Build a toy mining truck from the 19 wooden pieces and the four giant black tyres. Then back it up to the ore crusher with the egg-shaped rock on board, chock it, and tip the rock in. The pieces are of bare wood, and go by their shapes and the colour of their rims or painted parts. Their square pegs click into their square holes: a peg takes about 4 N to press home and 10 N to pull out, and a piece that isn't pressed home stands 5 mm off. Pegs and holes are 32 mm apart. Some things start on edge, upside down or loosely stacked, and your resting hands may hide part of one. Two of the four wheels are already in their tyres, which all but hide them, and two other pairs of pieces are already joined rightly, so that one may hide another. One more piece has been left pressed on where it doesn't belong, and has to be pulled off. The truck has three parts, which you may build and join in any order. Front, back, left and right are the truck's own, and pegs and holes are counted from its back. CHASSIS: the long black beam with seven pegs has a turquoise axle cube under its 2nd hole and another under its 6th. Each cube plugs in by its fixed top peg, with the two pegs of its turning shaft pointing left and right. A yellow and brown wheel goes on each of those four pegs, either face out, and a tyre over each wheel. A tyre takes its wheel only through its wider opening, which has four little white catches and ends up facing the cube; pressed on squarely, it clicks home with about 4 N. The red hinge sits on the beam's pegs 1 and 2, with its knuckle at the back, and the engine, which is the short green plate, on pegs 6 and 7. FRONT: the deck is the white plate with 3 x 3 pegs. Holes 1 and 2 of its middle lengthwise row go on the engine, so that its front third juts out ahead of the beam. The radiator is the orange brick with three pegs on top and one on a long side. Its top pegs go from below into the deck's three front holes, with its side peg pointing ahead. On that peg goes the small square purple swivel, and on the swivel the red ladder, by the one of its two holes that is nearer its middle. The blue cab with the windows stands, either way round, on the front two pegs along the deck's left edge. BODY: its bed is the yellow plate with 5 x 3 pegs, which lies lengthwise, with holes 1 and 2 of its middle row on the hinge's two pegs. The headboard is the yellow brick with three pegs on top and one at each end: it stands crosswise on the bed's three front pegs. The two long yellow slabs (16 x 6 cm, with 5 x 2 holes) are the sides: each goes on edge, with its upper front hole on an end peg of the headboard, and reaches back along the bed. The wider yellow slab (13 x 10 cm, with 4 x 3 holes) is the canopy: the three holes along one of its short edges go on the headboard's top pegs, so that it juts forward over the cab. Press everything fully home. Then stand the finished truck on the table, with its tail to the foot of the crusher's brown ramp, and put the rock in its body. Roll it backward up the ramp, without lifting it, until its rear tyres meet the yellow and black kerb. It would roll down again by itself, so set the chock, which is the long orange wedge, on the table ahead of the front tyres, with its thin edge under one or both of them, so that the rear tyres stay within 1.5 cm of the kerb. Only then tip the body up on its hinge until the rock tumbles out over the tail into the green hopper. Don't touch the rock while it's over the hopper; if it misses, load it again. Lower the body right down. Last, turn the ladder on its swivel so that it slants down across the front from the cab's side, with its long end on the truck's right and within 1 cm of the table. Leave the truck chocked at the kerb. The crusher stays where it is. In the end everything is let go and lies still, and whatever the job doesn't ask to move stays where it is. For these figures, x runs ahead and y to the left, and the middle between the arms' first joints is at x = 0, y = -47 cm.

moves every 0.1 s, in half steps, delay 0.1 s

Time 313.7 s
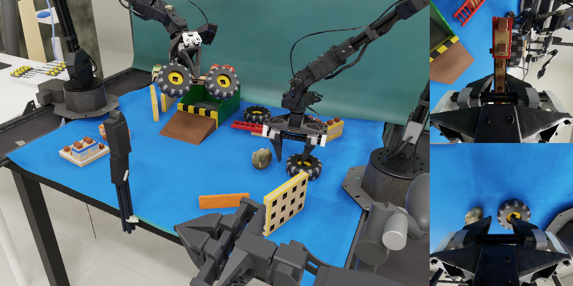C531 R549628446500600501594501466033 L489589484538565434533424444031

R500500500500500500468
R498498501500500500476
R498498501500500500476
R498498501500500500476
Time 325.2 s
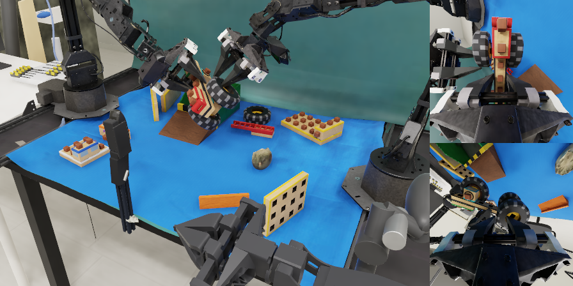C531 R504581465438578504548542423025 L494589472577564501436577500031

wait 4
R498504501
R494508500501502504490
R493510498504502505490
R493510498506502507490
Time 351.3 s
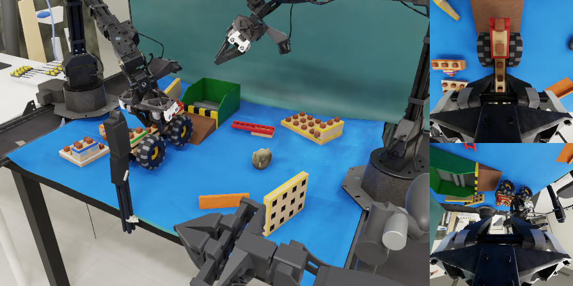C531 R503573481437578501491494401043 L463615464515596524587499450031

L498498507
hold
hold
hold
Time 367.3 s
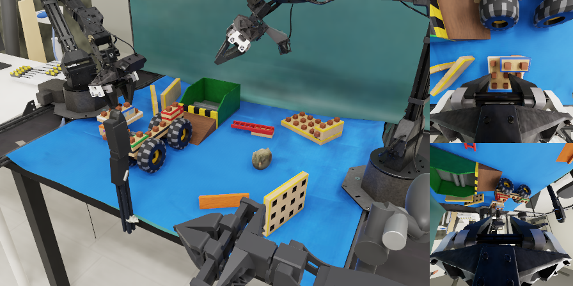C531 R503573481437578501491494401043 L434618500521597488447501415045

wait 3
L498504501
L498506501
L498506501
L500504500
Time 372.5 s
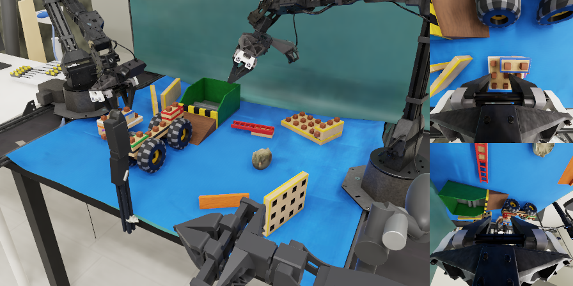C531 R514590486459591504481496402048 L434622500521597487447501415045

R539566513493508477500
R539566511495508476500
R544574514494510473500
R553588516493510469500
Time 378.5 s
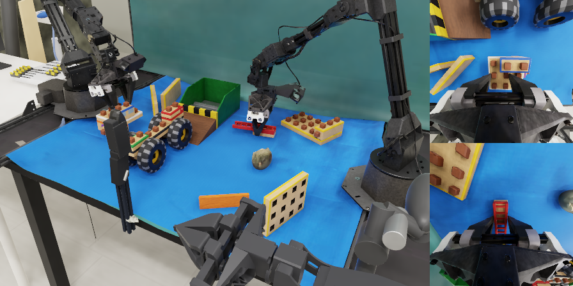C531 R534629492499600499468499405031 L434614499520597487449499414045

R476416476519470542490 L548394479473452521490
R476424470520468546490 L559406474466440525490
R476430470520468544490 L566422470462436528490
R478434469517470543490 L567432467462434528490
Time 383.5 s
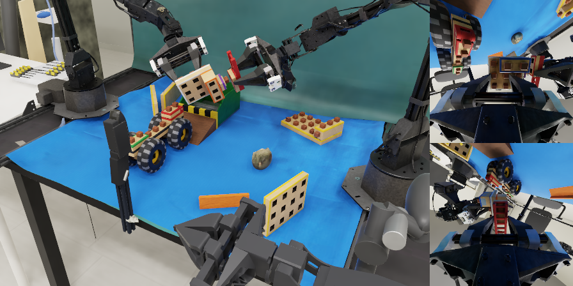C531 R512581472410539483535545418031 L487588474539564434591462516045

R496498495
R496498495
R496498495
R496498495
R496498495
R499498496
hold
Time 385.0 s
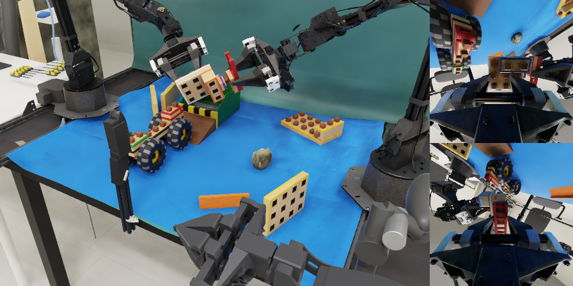C531 R510581471410540483536545418031 L487588474539564434591462516045

R498502501
R496502499
R495504497
R495506497
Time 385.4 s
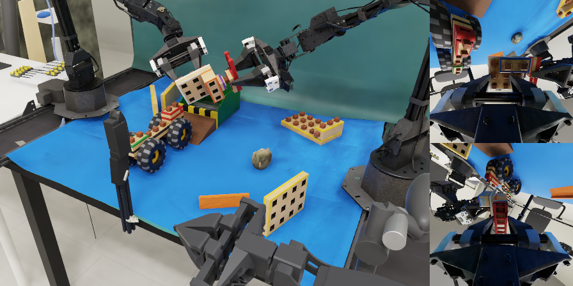C531 R510581471410540483535546418031 L487588473539564434591462516045

R495506497
R496504495
R497504497
R497504497
R499504496
R499504498
R499504498
hold
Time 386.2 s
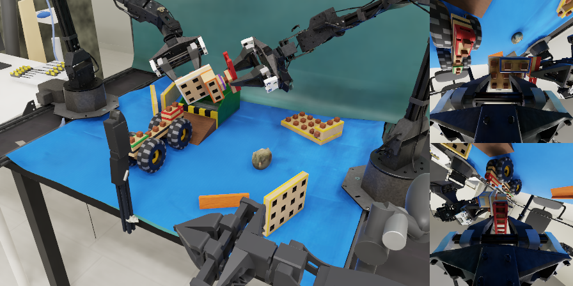C531 R510581471410539483535546418031 L487587473538564434591462516045

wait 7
R493504498
R485506498
R479508498
R476508497
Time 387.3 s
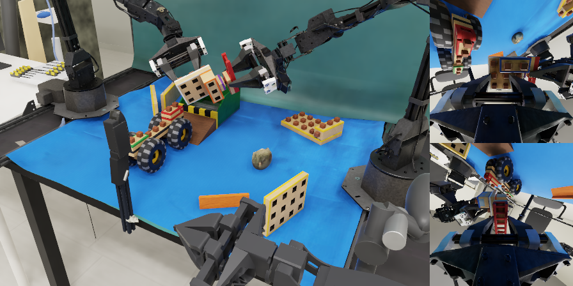C531 R508582470410539483535545418031 L486588473538565434591462515045

R476508497502502501490 L505496503
R477506499 L507494502
R481502499 L509494502
R485500498 L511492503
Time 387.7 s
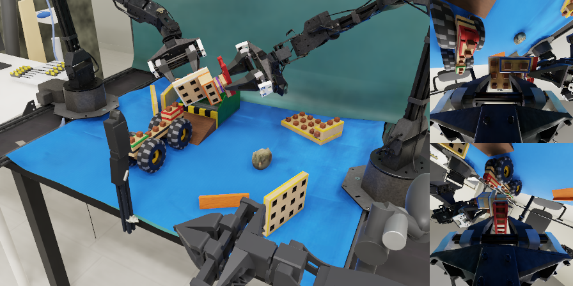C531 R506584470410540483535546418031 L485589473536565433592463513045

R487498500 L514490504
R487498500 L516488504
R494494502 L516488504
R499492502 L516488504
R503490503 L516488504
R510488505 L516488504
R512488505 L514488504
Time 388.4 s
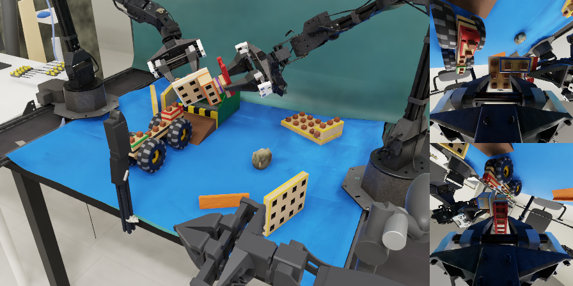C531 R506584470410539483535546418031 L485589473536565433592463514045

R512488505 L511490503
R507490504 L507492502
R505494503 L504496501
R502494501 L502496501
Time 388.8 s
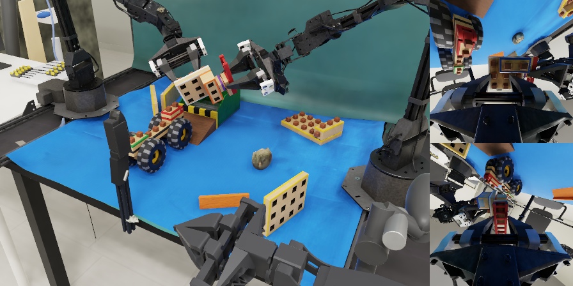C531 R507583470409539483535546418031 L486588473538564434591462515045

R502494501 L502496501
R502496501
hold
hold
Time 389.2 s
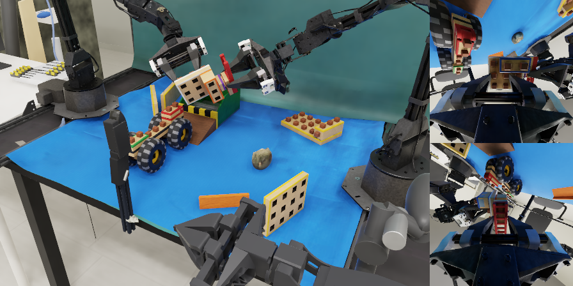C531 R508582470409539484535546418031 L486588473538564434591462515045

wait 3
R500500500500500500518
R500500500500500500518
R500500500500500500514
L492506494
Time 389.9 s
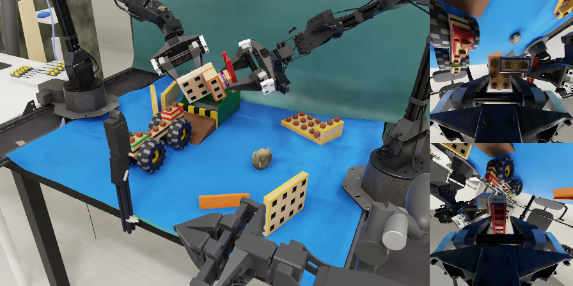C531 R508582471409539484534546418047 L488587474540564434591461517045

L489506491
L489506493
L492506494
L492506494
L493506496
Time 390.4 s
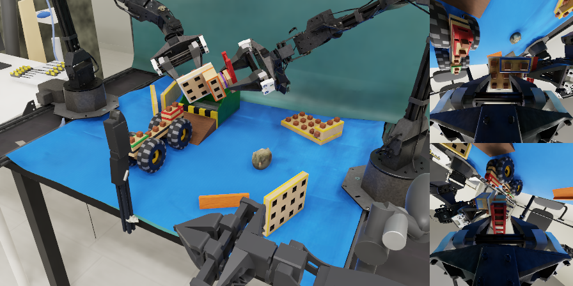C531 R508582470409539484534546418047 L487587474539564434591461516045

R511496503 L495506497
R520492504 L498504501
R525490505 L498504501
R523488508
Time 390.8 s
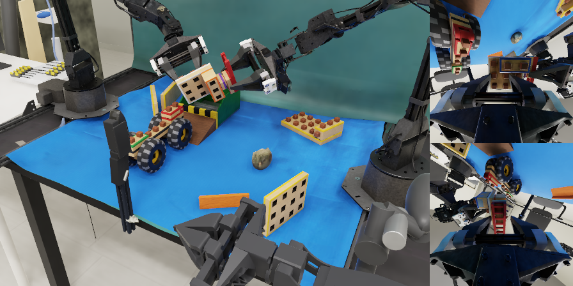C531 R510582470409539483535546418047 L487587473539564434591461516045

R521492506
R518492505
R519492507
R519492507
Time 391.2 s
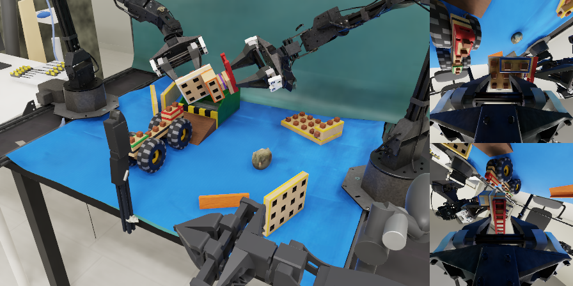C531 R513580471409539483535546418047 L487587473539564434591462516045

R514494506
R507496504
R505498503
R503500503
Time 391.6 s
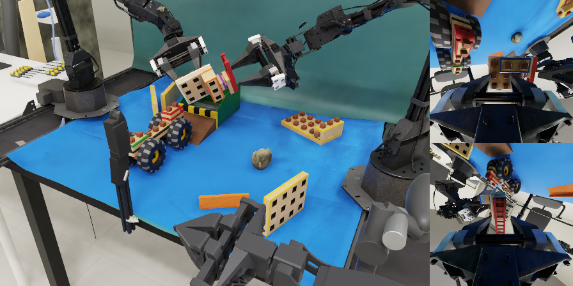C531 R514579471409539483535546418047 L487587473539564434591462516045

R503500503
R504500505
R504500505
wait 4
R524490503500500500513 L487502498
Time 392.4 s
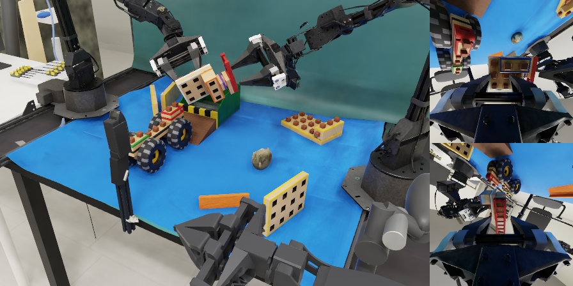C531 R514580471409539484534546418047 L487587473539564434591462516045

R548480507500500500513 L471502494
R569486500516482504507 L464484484510518493490
R577498493531464507500 L466464477518534484490
R572514495542448508500 L469464472525544480490
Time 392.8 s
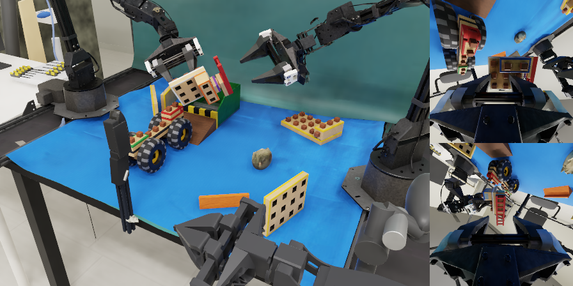C531 R525577471410538478541554427059 L481587471533567434591459504045

R564524504545442510500 L472468471527546477490
R557532514547440509500 L475476472526546475490
R554534521547440509500 L474480470526546475490
R551534524547440509500 L474486470527546477490
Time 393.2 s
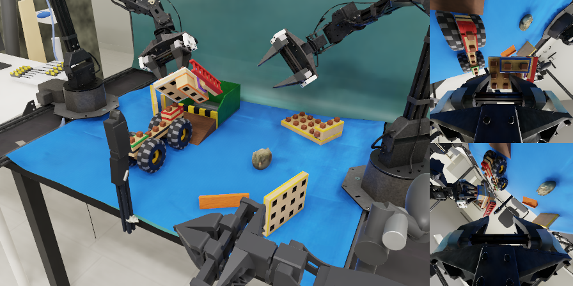C531 R536581473420542459557574465059 L475585466524574438582450472045

R550536529547440509500 L476490470529548477490
R549538531549440510500 L477496471529546479490
R547536532549440510500 L477498471527546479490
R548538534548440508500 L477500471527546477490
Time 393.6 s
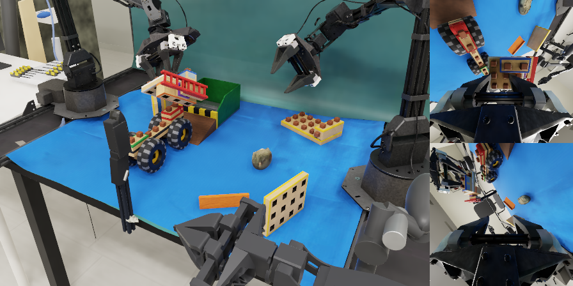C531 R545588477435552445556582512059 L470585462516582446563449441045

R546538536548442508500 L479500471527546477490
R547540538548440508500 L478502469527546477490
R546540541548440508500 L477504471527548477490
R544540541548440508500 L479504471527546477490
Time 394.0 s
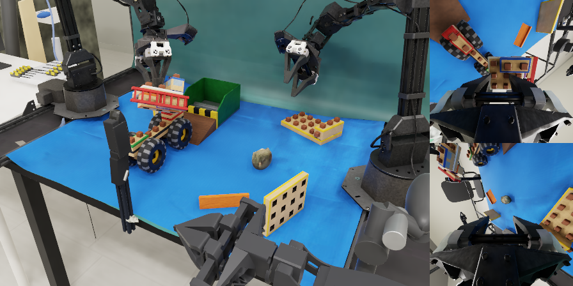C531 R553594483452566442537575555059 L465586457511589456536455418045

R542540542549440510500 L479506471529546477490
R540542544549442510500 L479508471529546477490
R539544545548442508500 L479508471527546477490
R539544547550442508500 L481510470527546477490
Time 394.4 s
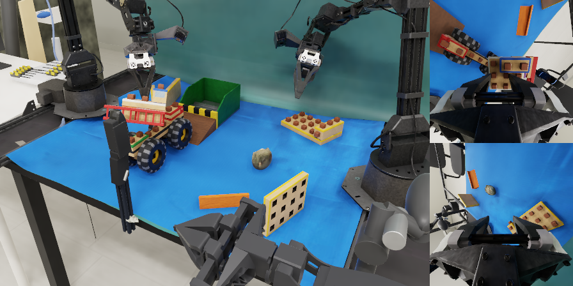C531 R560601490467580450505555584059 L459589452511594469506468405045

R540544551550442508500 L481512470527546477490
R536544552550442508500 L481514470527546477490
R536546552548442508500 L481516470527546477490
R531548555548442508500 L481524470527546477490
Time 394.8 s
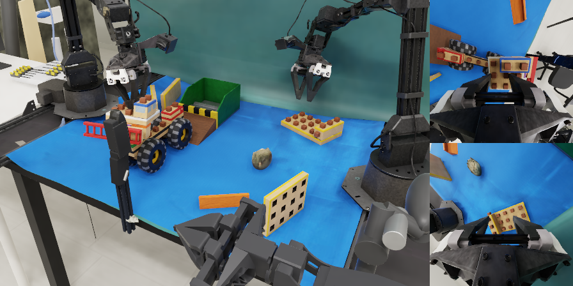C531 R567609499477592467468525591059 L454593447515597482475486404045

R530550560548444508500 L481532470527546477490
R516544554537460506500 L489530476518534482490
R503538545524474503500 L495528485511522486490
R497526524509486502500 L504514493503508491490
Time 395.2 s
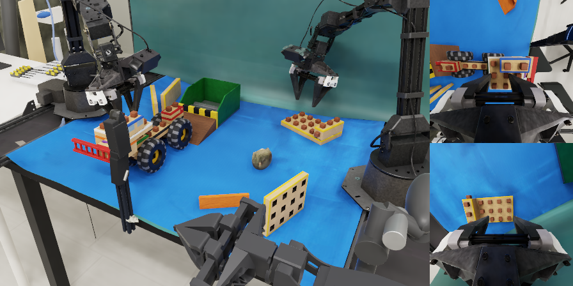C531 R570615509479597485442501582059 L450599443521597490453501412045

R499516511502494499500 L506508500503502495490
R498504507 L507500502
R498502507 L505498503
R498502507 L505498503
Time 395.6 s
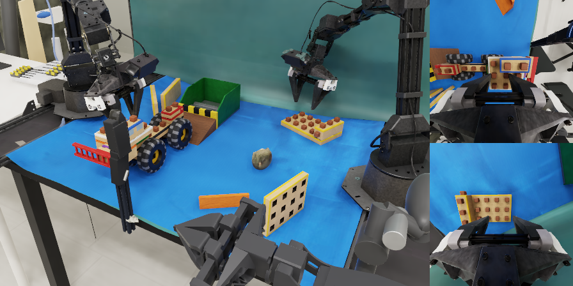C531 R570617509480597485441500581059 L451601443522597491452502412045

R497502505 L505498503
R499500502 L502498501
hold
hold
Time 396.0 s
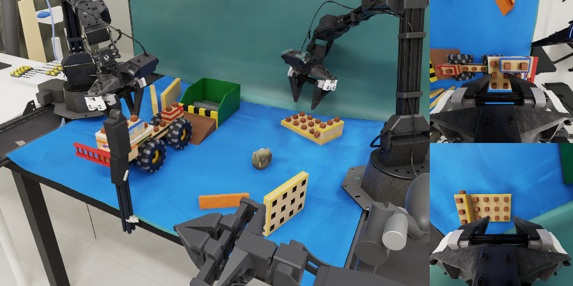C531 R570617510480597485441500580059 L451601443523597491452503412045

hold
L504502507
L508504512
L510504514
L510498512
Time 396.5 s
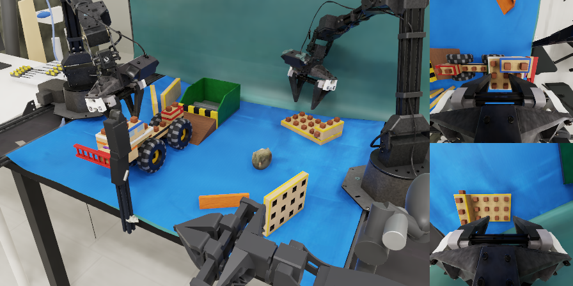C531 R570617510480597485441500580059 L451602444522597492452504413045

L512498511
L510498512
L509498510
L508494506
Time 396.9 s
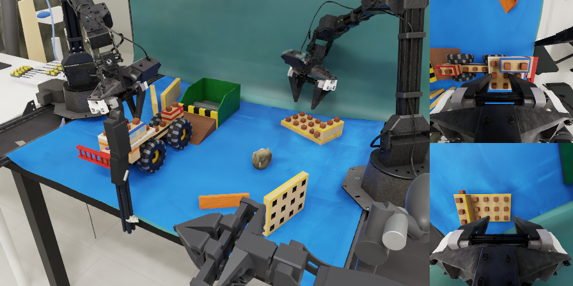C531 R570617510480597485441500580059 L452604445522597492452504412045

L508494506
L506494507
L508494506
L506494507
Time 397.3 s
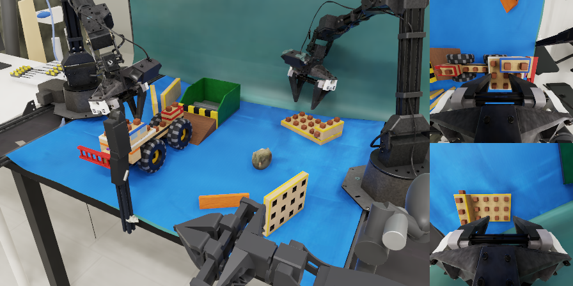C531 R570617510480597485441500580059 L452604446522597492452504412045

L507494504
L506494505
L507494504
L506494505
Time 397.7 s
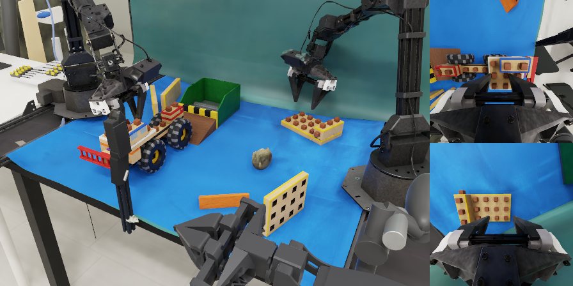C531 R570617510480597485440500580059 L452604446523597491452503412045

L506494505
L506494505
L505494503
hold
hold
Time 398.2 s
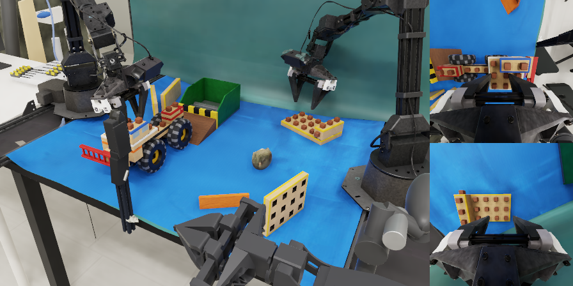C531 R570617510480597485440500580059 L453604447523597491452503412045

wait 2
L499500498
L499504498
hold
L499504498
L499506498
L498506501
L498508501
L498508501
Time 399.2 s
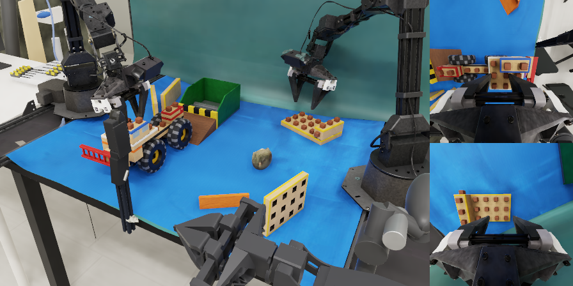C531 R570617510480597485440500580059 L453604446523597490452503412045

L498510501
L498510501
L498508501
L498508501
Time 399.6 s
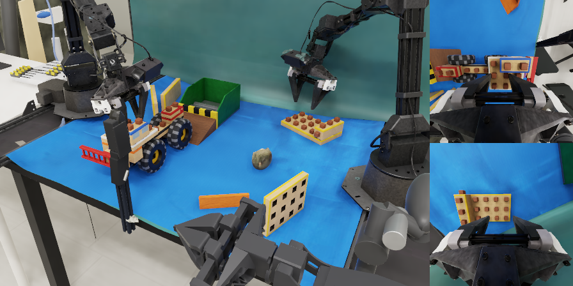C531 R570617510480597485440500580059 L453604446523597490452503412045

L498508501
L498506501
L498506501
L498506501
L498506501
L498506501
L498506501
hold
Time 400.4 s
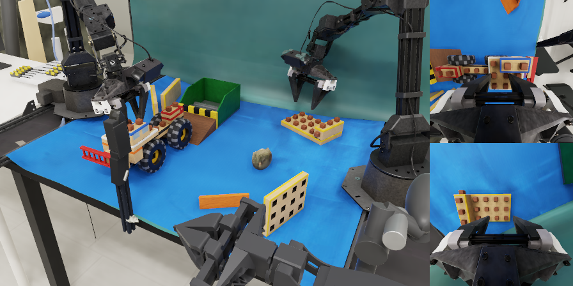C531 R570617510480597485440500580059 L453605447523597491452503413045

hold
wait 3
L500506500
L502512499
L502514499
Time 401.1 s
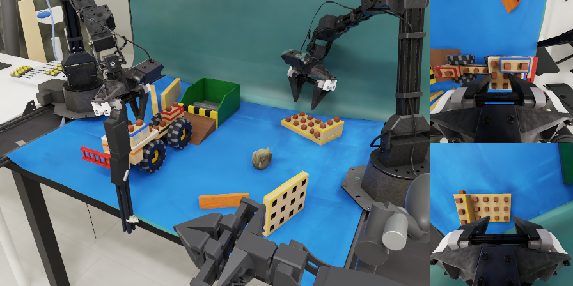C531 R570617510480597485440500580059 L453606446523597490452503413045

L500516500
L500520500
L500522500
L501518502
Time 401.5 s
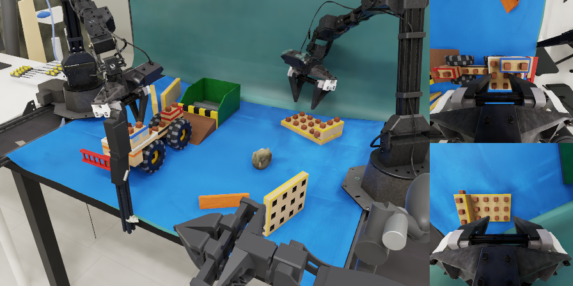C531 R570617510480597485440500580059 L453607446523597490452502412045

L503514503
L503514503
L501514504
L503506503502500499490
L503496503
L503496503
L503498503
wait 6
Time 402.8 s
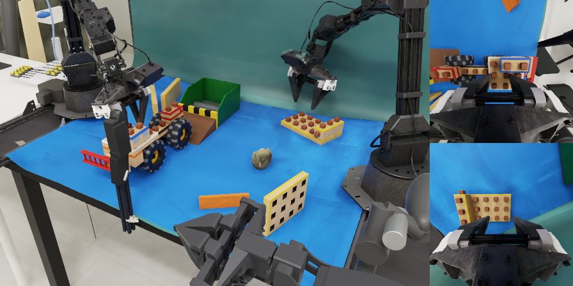C531 R570617510480597485440500580059 L453607447523597490452503412045

hold
L501498496
hold
L501496498498500499516
L501498498498500499516
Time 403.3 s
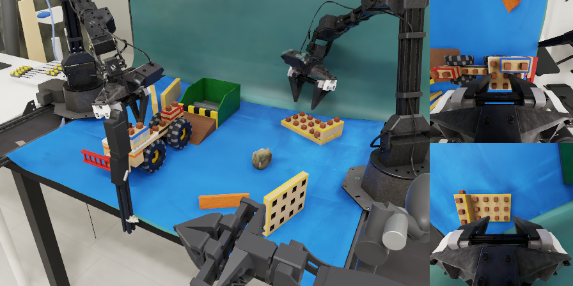C531 R570617510480597485440500580059 L453607447523597491452503412046

L500498500498500501513
hold
hold
hold
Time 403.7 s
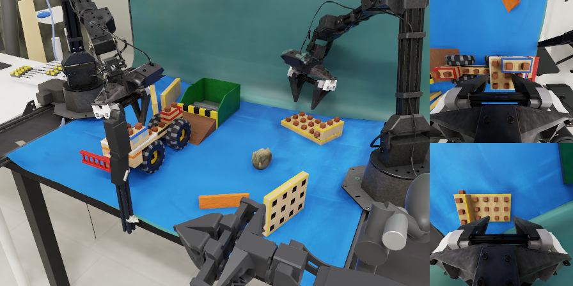C531 R570617510480597485440500580059 L453607446523597490452503412060

hold
hold
hold
L493470504
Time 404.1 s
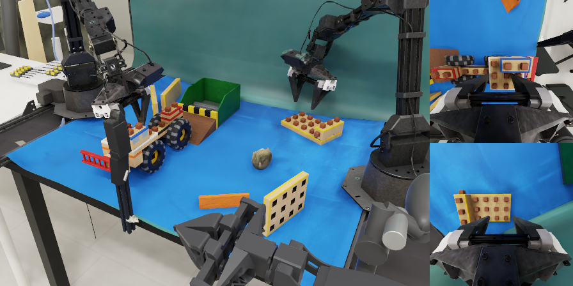C531 R570617510480597485440500580059 L453607446523597490452502412060

L486444508502500499500
L489452505
L493474498
L494492493
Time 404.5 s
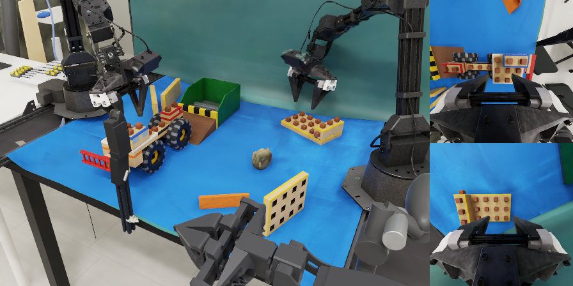C531 R570617510480597485440500580059 L452600448523597491453503412060

L495494491
L496498495
hold
hold
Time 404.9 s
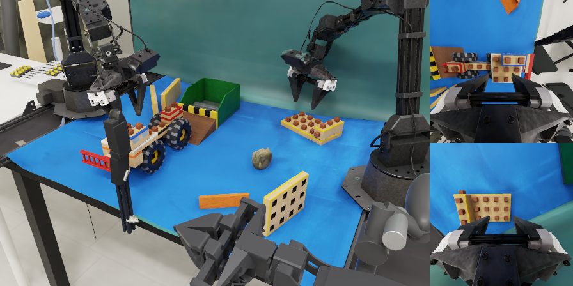C531 R570617510480597485440500580059 L451600448523597491452503412060

hold
R496512499
R493526496
R491536492
R490538486
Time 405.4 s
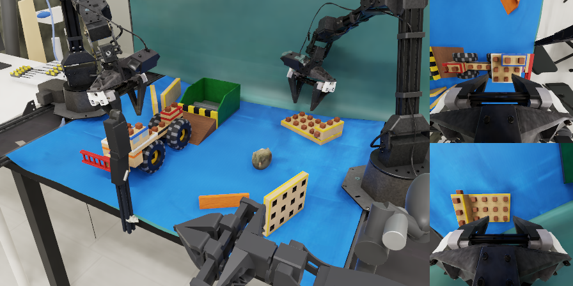C531 R569620510480597486441499581059 L452600448523597491452503412060

R490532488
R493522490
R495520489
R497518490
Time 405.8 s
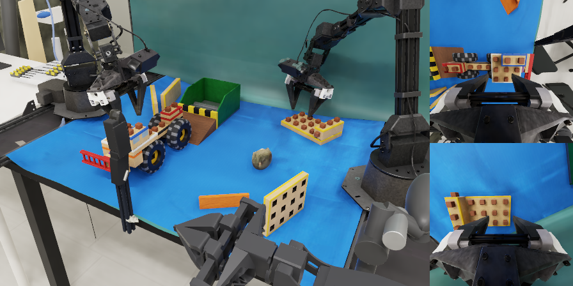C531 R568624510480597486441499581059 L452600447523597491452503412060

R495520491
R495520489
R495518489
R495516491
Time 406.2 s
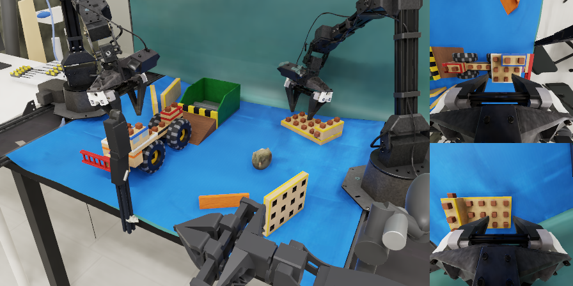C531 R567627509480597486441499581059 L452600447523597491452503412060

R498514492
R498508492
R498506492
R497506490
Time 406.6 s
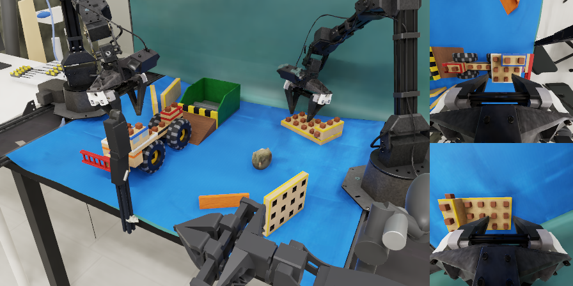C531 R567628509480597486441499581059 L452600447523597491452503412060

R497506490
R498504492
R498504494
R499502496
hold
